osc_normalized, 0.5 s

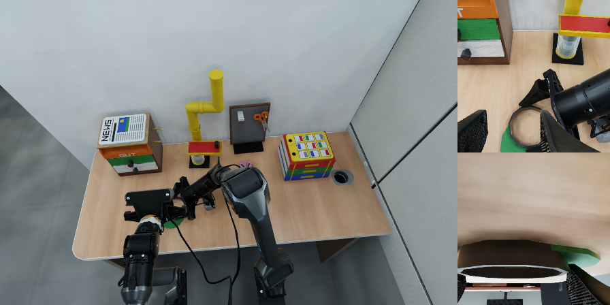R 258 156 19, -17 75 -64, -98 -21 1, 83. L 206 162 193, 76 3 -65, 3 -100 0, 44. Camera -118 -34 916, 55 -2 -83, -7 -100 -2

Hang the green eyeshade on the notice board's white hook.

[0.004, 0.000, 0.040, 0.010, 0.004, -0.004, -0.49, 0.000, 0.000, 0.000, 0.000, 0.000, 0.000, 0.10]
